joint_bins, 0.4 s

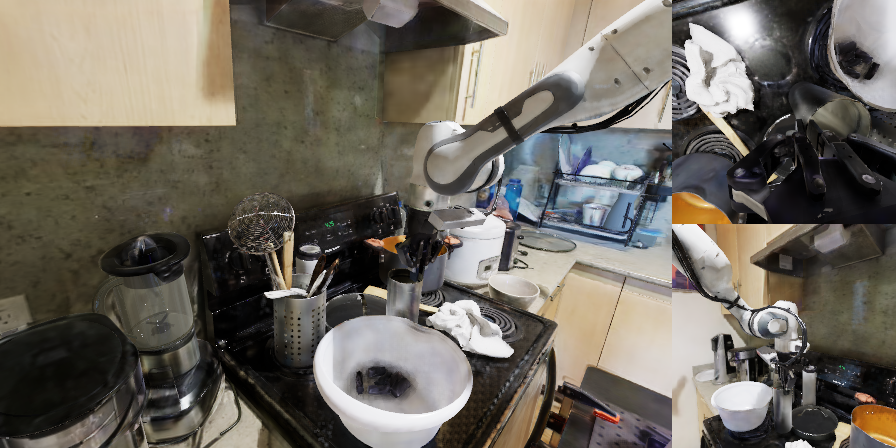R joints 21 4 -21 -128 5 133 11, 534 8 193, 1 1 -100, 27 96 1, 7. Camera 192 677 548, 64 -71 -31, -74 -68 3

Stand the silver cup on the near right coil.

128 129 128 128 128 128 128 0
